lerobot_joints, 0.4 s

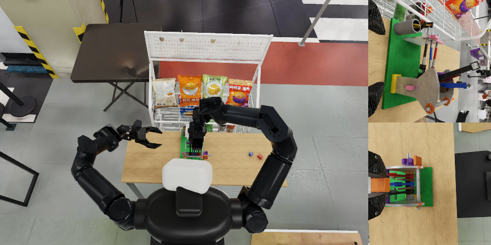R joints 50 -155 -53 -104 -17 -22 63, 391 -51 281, 0 1 -100, 6 100 1, 22. L joints 92 130 46 -73 73 -29 -49, 475 141 138, 5 -88 -47, -100 -5 0, 80. Camera -112 20 1347, 50 -1 -86, 0 -100 1
{"right_j1.pos": 50.2, "right_j2.pos": -154.6, "right_j3.pos": -52.5, "right_j4.pos": -104.3, "right_j5.pos": -17.4, "right_j6.pos": -21.7, "right_j7.pos": 62.8, "right_grip.pos": 23, "left_j1.pos": 91.5, "left_j2.pos": 130.1, "left_j3.pos": 45.8, "left_j4.pos": -73.4, "left_j5.pos": 73.1, "left_j6.pos": -29.4, "left_j7.pos": -49.0, "left_grip.pos": 85}

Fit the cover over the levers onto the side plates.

{"right_j1.pos": 51.0, "right_j2.pos": -155.2, "right_j3.pos": -52.2, "right_j4.pos": -103.9, "right_j5.pos": -17.1, "right_j6.pos": -22.2, "right_j7.pos": 62.6, "right_grip.pos": 0, "left_j1.pos": 91.5, "left_j2.pos": 130.1, "left_j3.pos": 45.8, "left_j4.pos": -73.4, "left_j5.pos": 73.1, "left_j6.pos": -29.4, "left_j7.pos": -49.0, "left_grip.pos": 86}
